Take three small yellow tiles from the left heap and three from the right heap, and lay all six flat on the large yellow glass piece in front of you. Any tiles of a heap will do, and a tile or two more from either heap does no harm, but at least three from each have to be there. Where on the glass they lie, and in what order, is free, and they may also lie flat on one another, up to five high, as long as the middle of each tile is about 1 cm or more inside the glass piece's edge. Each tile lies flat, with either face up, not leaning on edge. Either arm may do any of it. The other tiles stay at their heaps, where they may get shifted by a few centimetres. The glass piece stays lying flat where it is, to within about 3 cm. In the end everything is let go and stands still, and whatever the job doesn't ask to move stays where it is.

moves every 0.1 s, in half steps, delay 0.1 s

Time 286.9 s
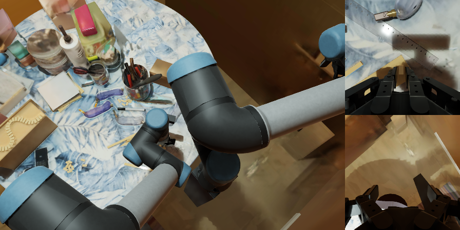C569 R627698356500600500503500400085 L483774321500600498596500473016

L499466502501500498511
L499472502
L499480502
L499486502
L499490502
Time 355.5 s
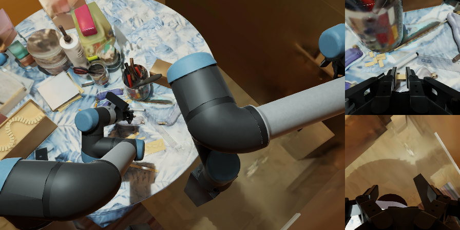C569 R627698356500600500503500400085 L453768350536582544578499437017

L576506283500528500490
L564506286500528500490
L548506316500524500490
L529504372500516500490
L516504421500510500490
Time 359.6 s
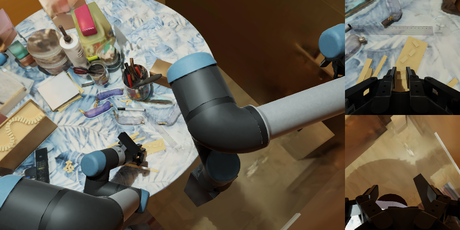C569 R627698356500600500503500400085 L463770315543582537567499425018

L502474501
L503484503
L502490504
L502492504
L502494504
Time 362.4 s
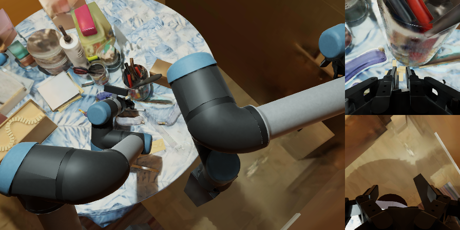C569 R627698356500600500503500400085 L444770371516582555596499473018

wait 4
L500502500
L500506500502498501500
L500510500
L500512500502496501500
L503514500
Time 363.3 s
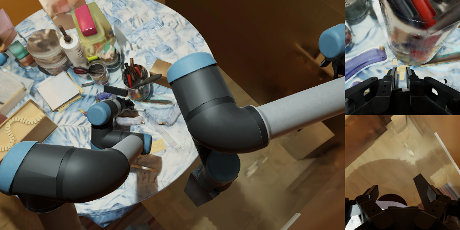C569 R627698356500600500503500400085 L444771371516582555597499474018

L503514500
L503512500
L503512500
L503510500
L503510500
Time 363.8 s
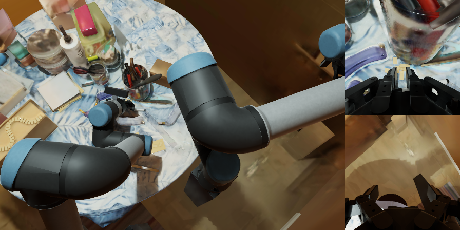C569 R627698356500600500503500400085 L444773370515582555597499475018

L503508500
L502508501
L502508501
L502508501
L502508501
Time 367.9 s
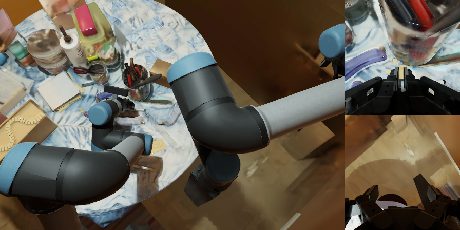C569 R627698356500600500503500400085 L444770370515582555597499475008

L499492502
L500494500
hold
hold
hold
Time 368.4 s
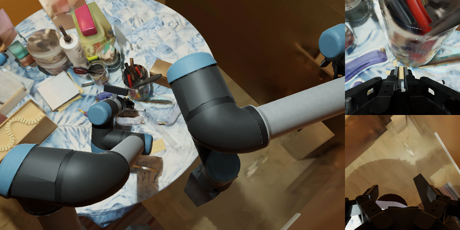C569 R627698356500600500503500400085 L444768371515582555597499475008

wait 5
L505502485497504500492
L517502446497516500492
L537500390497530500492
L555496326497548500492
L568494271499562502492
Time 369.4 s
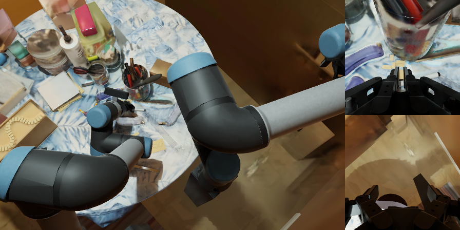C569 R627698356500600500503500400085 L447769362519583553595499468008

L571492234500570500492
L555494286500556500492
L550494287501556498492
L541496306503550497492
L534496339503542497492
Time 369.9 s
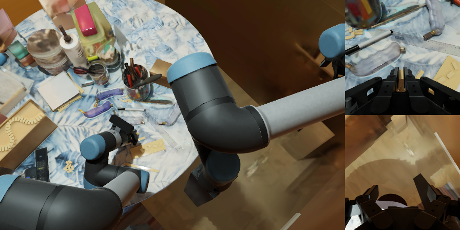C569 R627698356500600500503500400085 L455768328534583544580499440008

L523496385503530497492
L516498429501518498492
L509498463501510498492
L506498484
L504498493
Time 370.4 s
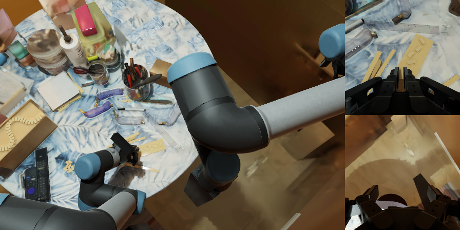C569 R627698356500600500503500400085 L458768314540582540572499431008

L503498497
hold
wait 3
L502510501
L500518500
L500524500
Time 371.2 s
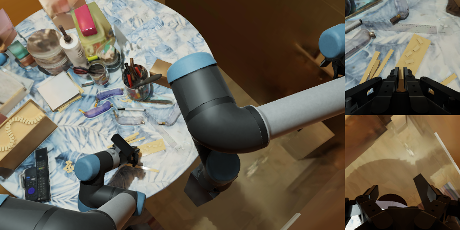C569 R627698356500600500503500400085 L458768314541582540571499430008

L498528499
L498530499
L498530499
L498528499
L498526499
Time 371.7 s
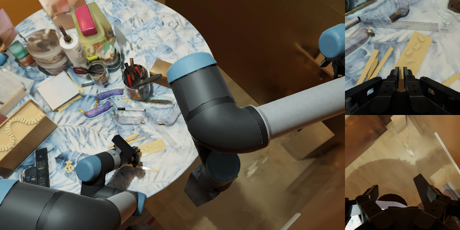C569 R627698356500600500503500400085 L458771314541582541571499430008

L498522499
L498518499
L500514497499498502514
L500510497499498502507
L498508499499498502507
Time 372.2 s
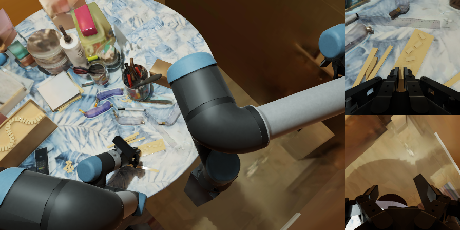C569 R627698356500600500503500400085 L459774314541582541572499430008

L498506499499500502507
L498506499
L498506499
L498504499
hold
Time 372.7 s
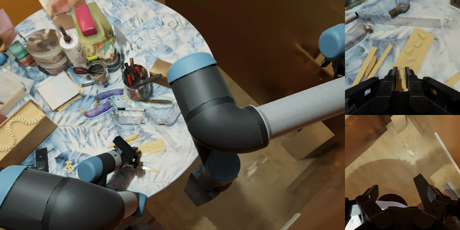C569 R627698356500600500503500400085 L458774313540582540572499430015

hold
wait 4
L499490502
L499484502
L500476500501500498540
L500470500501500498540
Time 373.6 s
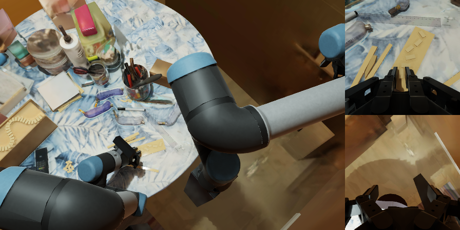C569 R627698356500600500503500400085 L458774313540583540572499430015

L500468500501500498540
L502466501501500498540
L502474501500500500540
L502480501500500500540
L502488501500500500531
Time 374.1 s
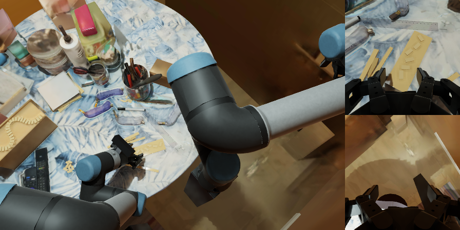C569 R627698356500600500503500400085 L458770313540582540572499430055

L502492501500500500530
L502494501501500498520
L502496501501500498507
L502496501
hold
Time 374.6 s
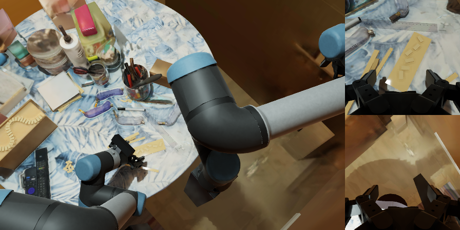C569 R627698356500600500503500400085 L458769313541582540571499430085

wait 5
L499502502499498502500
L502504504496498505500
L505506507492498506500
L511506512487500509500
L515506516481500513500
L520504520476500516500
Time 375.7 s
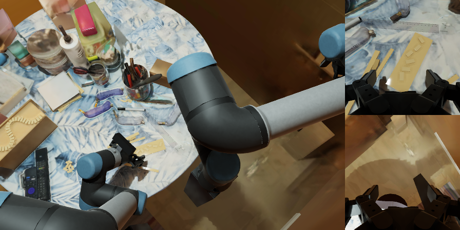C569 R627698356500600500503500400085 L459769314538585537572498431085

L523500520473500519500
L524492518470500522500
L524484512468500525500
L524474505468500528500
L523464498467500529500
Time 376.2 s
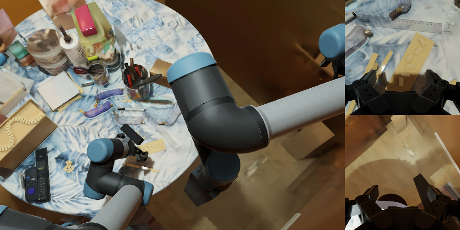C569 R627698356500600500503500400085 L462769317528593524573495432085

L519452490467502532500
L514444483470502532500
L511438478471504533500
L507434474475504532500
L504434471478504529500
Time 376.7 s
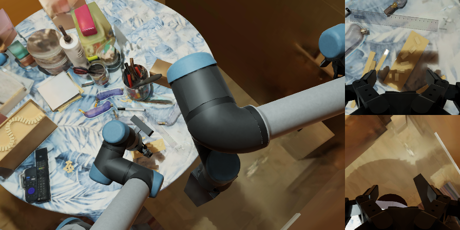C569 R627698356500600500503500400085 L464761315513599508573496432085

L501438472482504527500
L498448475486504522500
L499460480490502515500
L499474486494502510500
L499484492496502505500
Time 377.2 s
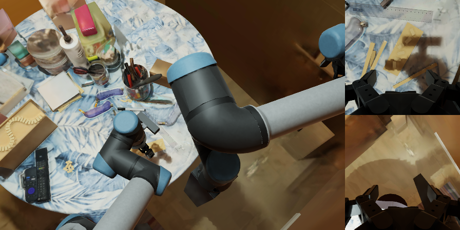C569 R627698356500600500503500400085 L464753312501600500573499431085

L501492496
L501496498
hold
hold
hold
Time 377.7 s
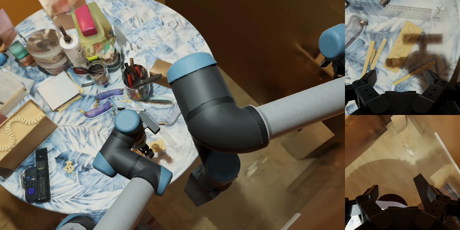C569 R627698356500600500503500400085 L464752311500600499572499431085

hold
hold
hold
hold
hold
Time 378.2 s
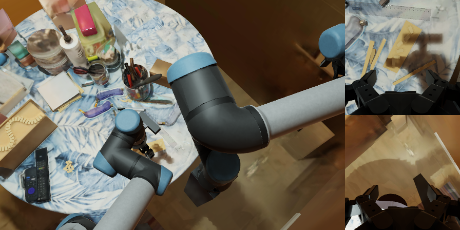C569 R627698356500600500503500400085 L464752311500600499572499431085

hold
hold
hold
hold
hold
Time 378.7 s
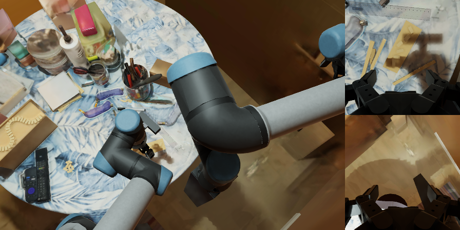C569 R627698356500600500503500400085 L464752311500600499572499431085

done
